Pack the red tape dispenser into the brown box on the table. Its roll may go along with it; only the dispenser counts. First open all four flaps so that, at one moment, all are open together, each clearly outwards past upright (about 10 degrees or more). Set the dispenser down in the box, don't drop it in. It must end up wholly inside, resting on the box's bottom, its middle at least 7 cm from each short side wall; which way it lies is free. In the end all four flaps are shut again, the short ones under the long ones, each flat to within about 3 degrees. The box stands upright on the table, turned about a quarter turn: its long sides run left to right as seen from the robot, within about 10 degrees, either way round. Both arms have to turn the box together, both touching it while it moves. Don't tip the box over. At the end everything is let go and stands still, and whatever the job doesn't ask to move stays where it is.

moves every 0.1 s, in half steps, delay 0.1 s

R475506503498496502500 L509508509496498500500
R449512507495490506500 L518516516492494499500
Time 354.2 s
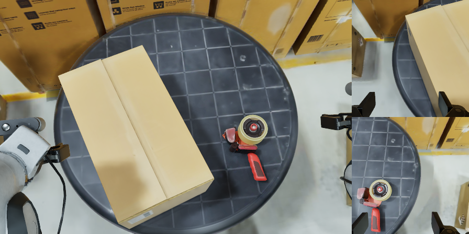C568 R603694326495589546599498513089e606649177 L423693305493587548599501512090e456650158

R422518512493486507493 L527524525488492499500
R406520514491484509493 L537528534486490497500
R400520517491484511490 L540528539486490497500
R399516521491486511500 L542524543487490495500
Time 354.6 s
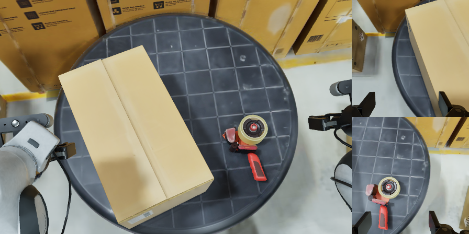C568 R592698327490590542598502521082e608646179 L426697307491590543599502516090e457646161

R401514524491486511493 L541520545487492495500
R401512524491486511500 L543516545487492495500
R399512523491486513493 L543516547489492493500
R399512523491486513500 L545516545489490493500
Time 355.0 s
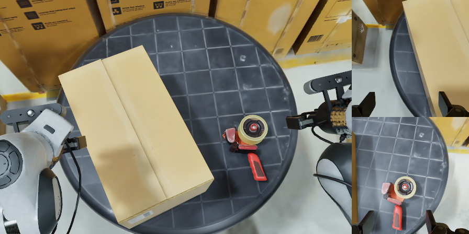C568 R579701329482591537595507529075e612641186 L430702311490593536598503520090e457640168

R399512521491486513493 L547518545489490493500
R399512521491486511500 L547518545487490493500
R399512521491486511493 L549518546487490493500
R399512523491486511500 L547520545487492493500
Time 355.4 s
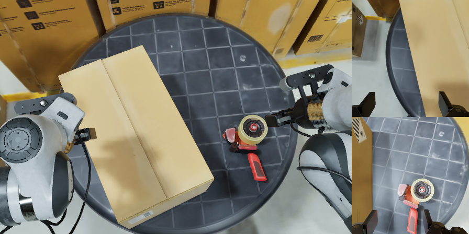C568 R565704330475592531592513536068e614635195 L434706316489595530597503524090e457634176

R399512523491486511493 L548520543487492493500
R399512523491484511500 L548520541487490493500
R399514523491482511493 L550520542485490492500
R399514525491482511500 L550520540485490492500
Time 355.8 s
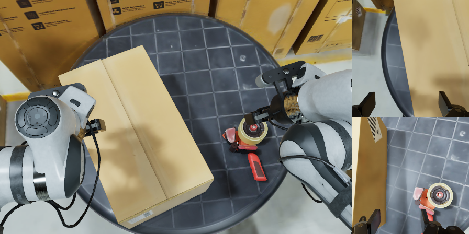C568 R551707332469592524589519541061e614630206 L439710320489596524596503528090e456630185

R399514525491482511493 L550520538485490492500
R401514526493482511500 L548522537485490492500
R399514525493480511493 L546522535483490494500
R399514525493480511500 L546522535483488494500
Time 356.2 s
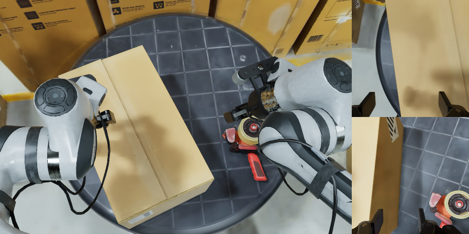C568 R537711334464592517584525548054e611625217 L444714325490598518595504532090e456626195

R399514525491480511493 L546520535483488494500
R401514526491482511500 L544520537485488494500
R401514526491482513493 L542520537485488494500
R400514527493482513500 L542520537483488494500
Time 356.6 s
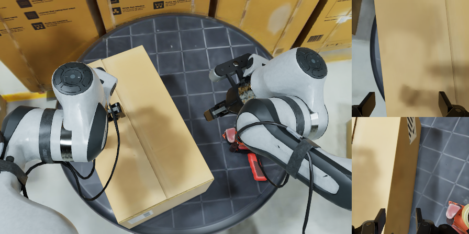C568 R523714336459591509579531554046e606623229 L450718329491599511593505536090e455624205

R400514527493482513493 L541520535483488494500
R400514527493482511500 L540520537483490494500
R398514527493482511493 L538522536485490494500
R399514525491482513500 L538524536484488496500
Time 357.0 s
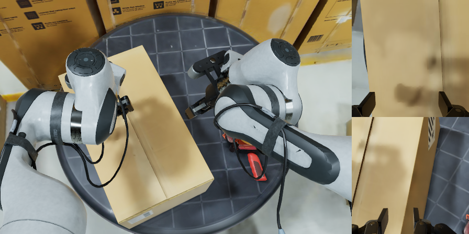C568 R510717338454589502572536559039e600622240 L455722333492600504592506539090e454623215

R401520522491482513493 L531530529486490497500
R410524518491484511500 L524532523488492497500
R434518515493488507500 L514524516492494499500
R453524509495490506500 L507522511494496499500
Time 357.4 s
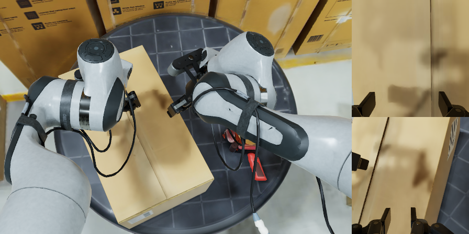C568 R497722341451587494567541562032e592624250 L458728336494600498591506542090e453622224

R470526503497494506500 L503520508
R478524498499496506500 L501516508
R484522498499498506500 L501518508
R486520500 L501520508
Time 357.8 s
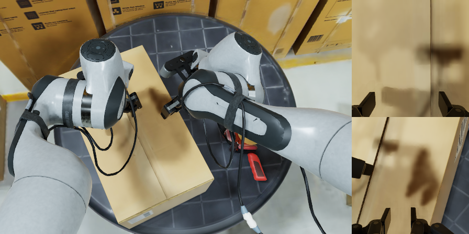C568 R495726341451587492565543562032e589625253 L459731337495600496591506542090e452623226

R488512499 L499516506
R490512499 L499518506
R492512499 L500520504
R492510499 L500518504
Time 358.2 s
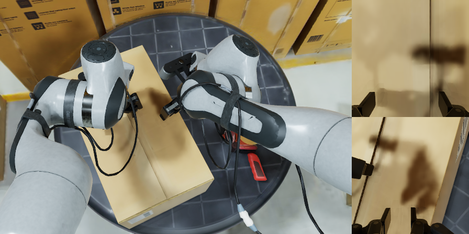C568 R494729341451586492565543562032e588625255 L459733337495600496591506542090e452623228

R494514497 L498520502
R494516497 L498520502
R494516497 L498518502
R494514497 L498514504
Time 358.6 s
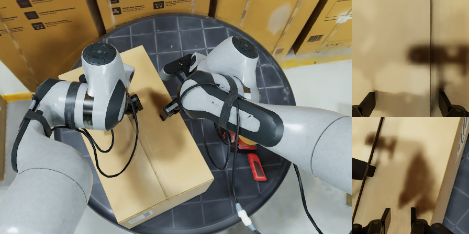C568 R494730341450586492565544562032e587625255 L459735337495600496591506542090e452623229

R494514495 L498514504
R494514495 L498514504
R496514496 L498514502
R496512496 L498514502
R496512496 L498514502
R496514496 L498514502
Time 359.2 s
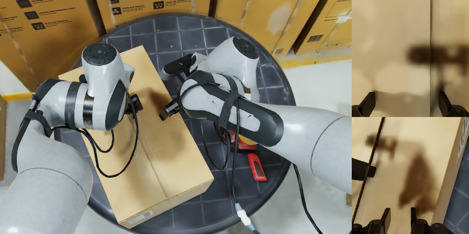C568 R494730341449586492565544563032e587625255 L459735337495600496590506542090e452623229

R496514496 L498512502
R496514496 L498512502
R496514496 L498512502
R496514496 L498512502
R496512496 L498512502
R496512496 L498512502
R496512496 L490512499
R496512496 L485510494
R496512496 L477508489
R496512496 L469506487
R496512496 L464504482
R496512496 L458502477
R496512496 L462502476
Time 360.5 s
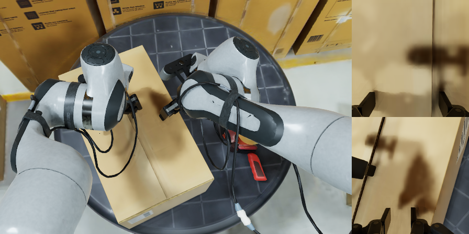C568 R493730341449586492564544563032e587625255 L458735337495600497590506543090e452623228

R499514494 L468502476
R499514494 L472486477
R499514494 L472472477
R499514494 L472458477
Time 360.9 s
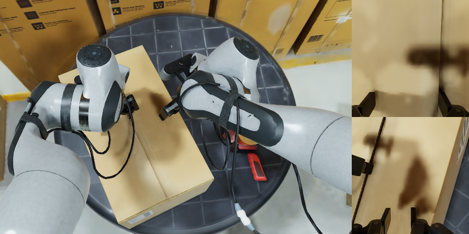C568 R493730341449586492564544563032e587625255 L456735337495600497589506544090e452623227

R499514494 L472444477
R499514494 L475432475
R499514494 L473426475
R501514494 L490430483495502510500
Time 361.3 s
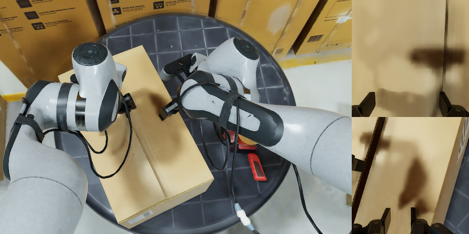C568 R493730341449586493564544563032e587625255 L454729336494600498590506544090e452623224

R501514494 L509436491490502515500
R501514494 L520464498485502525500
R501514494 L531488507484502533500
R518490502 L523514511482500536500
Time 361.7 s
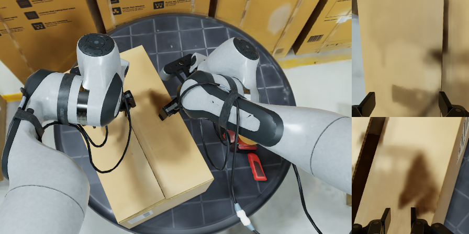C568 R493730341449586493564544563032e587625255 L456724334482598493588519542090e453623226

R537468510 L511530511480500536500
R537468510 L503524510483498524500
R561460509502494496500 L476506501483498524500
R582452501503488494500 L451486489483498528500
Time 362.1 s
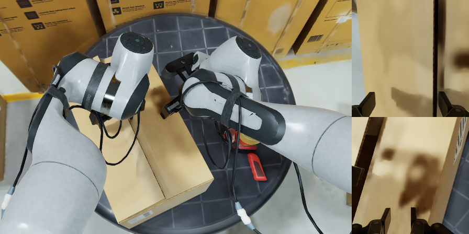C568 R496729343449586493564544563032e589625255 L456730335470594486585533540090e453624232

R600458487505482490500 L444448482487498523500
R611468476507480489500 L450422481494498515500
R587476473507484491500 L463426486497500510500
R582484469507484491500 L450418479502500502500
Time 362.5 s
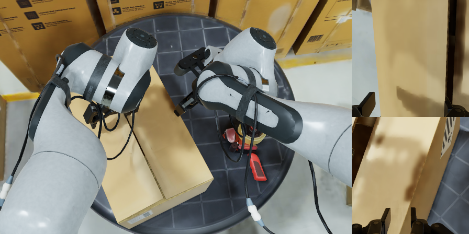C568 R508727342453588491560539569032e593624251 L450724333463591482582541540090e453624233

R582490467507484489500 L441412471505502494500
R578490470505484488500 L441416468505502492500
R590490467505482488500 L436420455506502483500
R602490467507480487500 L438430445509502475500
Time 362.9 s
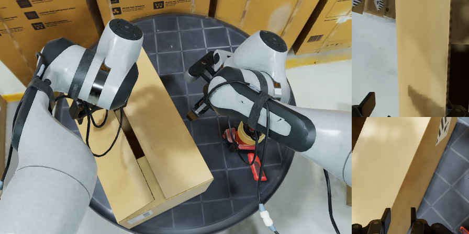C568 R515728340458590490557535574032e596623248 L442715333465592484583538541090e452623227

R613490464508478485500 L430444438512502467500
R617490460510478485500 L424456438516502465500
R617490458510478485500 L422472437518504464500
R617490458510478485500 L424484438520504464500
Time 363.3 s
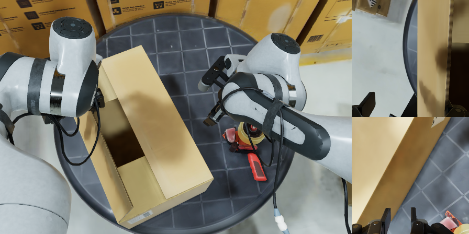C568 R531730336466594490550527583032e600622242 L428708325482598490588521543090e452622215

R617492458510478485500 L430498440520504464500
R617492458510476485500 L434508443520504464500
R617498460510476485500 L439518447518504466500
R615504462510476485500 L445524452518504466500
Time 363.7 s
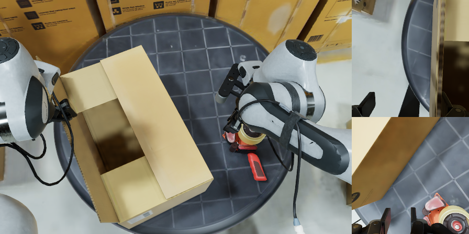C568 R545732332475596490541520589032e604622236 L415711318498600497590503544090e451623207

R608518465512474485500 L479486472517504472500
R602530469512474483500 L509446489518504478500
R577520478509482487500 L526438501516504486500
R560524486509484489500 L542416506516504486500
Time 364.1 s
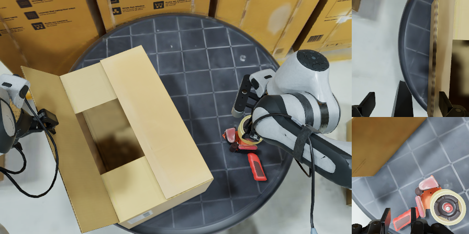C568 R557738328482598490531515594032e607622232 L412709317507600504589492545090e450624203

R551528493511484489500 L549406507514504483500
R551534497511482489500 L553396510514506481500
R550552501511480487500 L570408520514506479500
R548566505512478485500 L586426527515506477500
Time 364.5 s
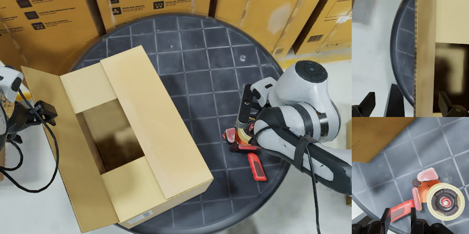C568 R561744327487599493523510597032e606622232 L416698319512599510588485545090e451624200

R543580509512478483500 L597456531515506475500
R539590512510478483500 L603480533513506475500
R535590514510478483500 L603498535513504477500
R531588515510478483500 L600510539515502477500
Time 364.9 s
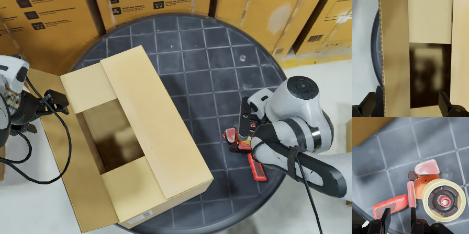C568 R565757327494600497513503599032e604622237 L429695324522596515587473541090e450624200

R525558515507484487500 L596528541512502479500
R519528512503490490500 L590538540512500479500
R517504512503494494500 L584548541510500481500
R517488514 L578554543510500481500
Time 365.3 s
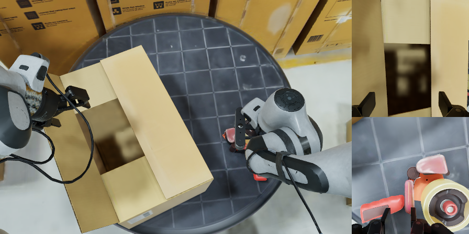C568 R566766327499600498507502600032e600622244 L441701330530593521584464540090e449624201

R516482516 L574556542510502481500
R515484514 L574558544512502481500
R513484511 L572558544512504481500
R508488505 L572556544512504483500
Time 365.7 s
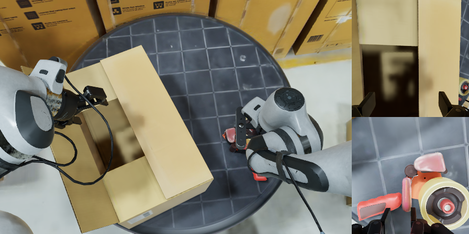C568 R568765329500600500506500600032e600622245 L450710336537589525581455539090e448623205

R504490498 L553536532509504487500
R501492494 L549532529509504489500
R501496492 L545524529509504489500
R501498494 L545524529509504487500
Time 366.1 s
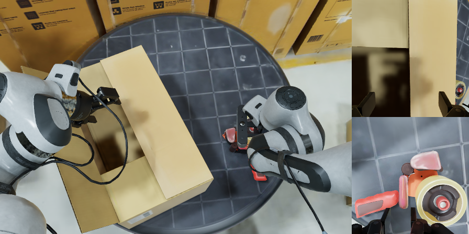C568 R568764329500600500506500600032e600622244 L457718340542587527578451538090e447623210

R501502494 L540518522507504489500
R500502496 L536516520507504491500
R500504496 L532512520507504493500
R500504496 L530508519509504493500
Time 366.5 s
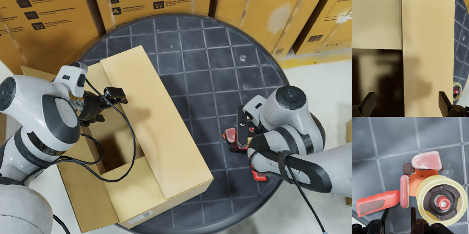C568 R568764329500600500506500600032e601622243 L460722343544585528577448537090e447622214

L528506517509504493500
L527506515507502493500
L527506515507502493500
L527506515507502493500
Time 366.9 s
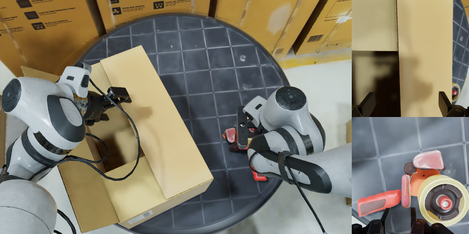C568 R568764328500600500506500600032e601622243 L463724345546584529576446536090e446622216

L525504513507504493500
L521500510507504495500
L517496510506504497500
L513492507506502497500
